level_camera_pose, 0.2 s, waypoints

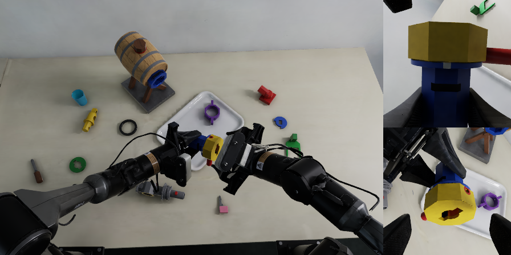R 77 629 244, -53 69 49, 43 -28 86, 81. L 9 683 293, 76 33 55, 0 86 -52, 41. Camera 857, 0 90 44, 100 0 0
R519657311447569549543472586081 L502671323576533555500586448041

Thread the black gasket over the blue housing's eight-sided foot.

R519659311448569550541469586082 L502671323576534555500586448028
